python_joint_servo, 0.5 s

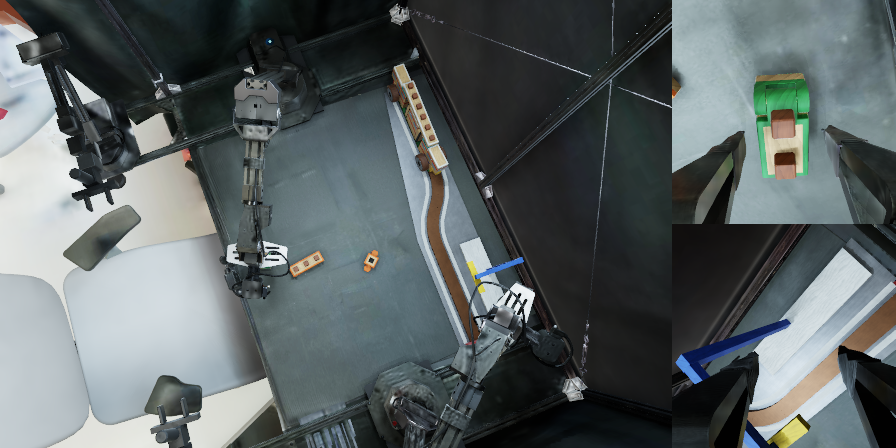R joints -50 -27 24 -20 69 96, 270 -316 266, 52 0 -86, -67 -62 -41, 46. L joints -26 33 -13 0 69 -4, -217 33 38, 0 0 -100, -92 40 0, 47. Camera -107 -197 1349, 8 18 -98, 93 -37 1
right.servo_j([-0.867, -0.471, 0.416, -0.350, 1.212, 1.683])
right.gripper.move(0.046)
left.servo_j([-0.460, 0.582, -0.228, -0.001, 1.213, -0.070])
left.gripper.move(0.047)

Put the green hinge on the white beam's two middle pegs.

right.gripper.move(0.047)
left.servo_j([-0.460, 0.605, -0.208, -0.001, 1.176, -0.069])
left.gripper.move(0.043)
